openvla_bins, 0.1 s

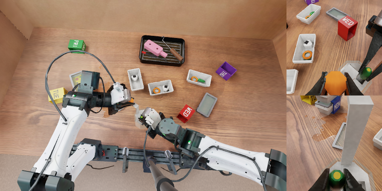R -2 101 719, -72 -33 61, 59 -75 30, 16. L -51 25 674, 85 7 53, 15 92 -36, 20. Camera 858, 1 -37 -93

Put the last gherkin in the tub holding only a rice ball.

128 128 128 128 129 127 35 128 128 128 128 128 128 0
